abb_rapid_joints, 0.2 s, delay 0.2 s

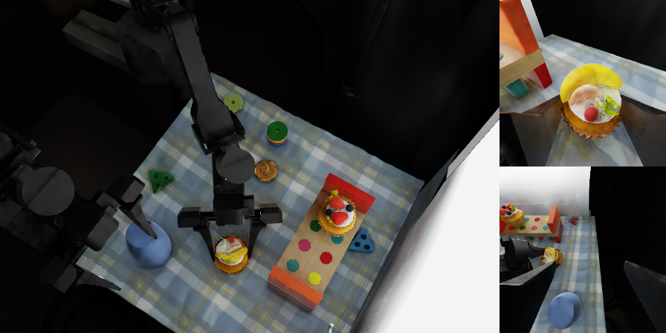R joints 1 75 61 -26 0 0, 388 -241 210, 77 2 -64, 3 -100 0, 85. L joints -33 133 84 18 18 10, 479 -122 33, 51 -70 -49, -80 -59 1, 57. Camera 625 -284 932, -22 33 -92, 83 55 0
T_ROB_R: MoveAbsJ [1.3,74.9,61.3,-25.9,-0.4,-0.3], vmax, fine, tool0;
T_ROB_R: g_MoveTo 85.4;
T_ROB_L: MoveAbsJ [-32.7,133.4,83.9,18.2,18.4,10.2], vmax, fine, tool0;
T_ROB_L: g_MoveTo 57.4;

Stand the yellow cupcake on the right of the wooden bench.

T_ROB_R: g_MoveTo 85.8;
T_ROB_L: MoveAbsJ [-32.5,130.5,84.2,15.0,18.6,10.4], vmax, fine, tool0;
T_ROB_L: g_MoveTo 53.6;
